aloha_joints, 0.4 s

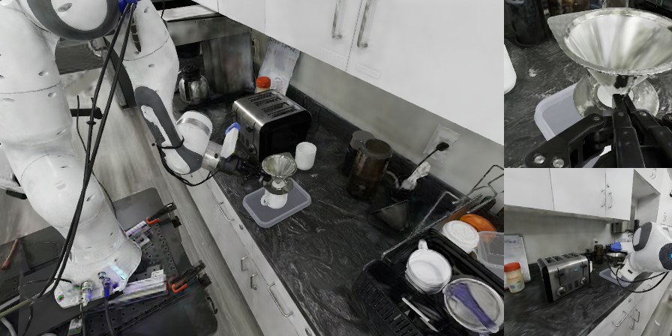R joints 15 11 -1 -152 -122 125 -18, 502 -23 119, 74 -53 -42, -59 -81 0, 3. Camera 142 -536 719, 38 64 -66, 85 -52 -1
[0.255, 0.189, -0.010, -2.660, -2.125, 2.186, -0.311, 0.04]

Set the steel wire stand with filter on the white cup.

[0.255, 0.192, -0.010, -2.656, -2.124, 2.186, -0.312, 0.30]
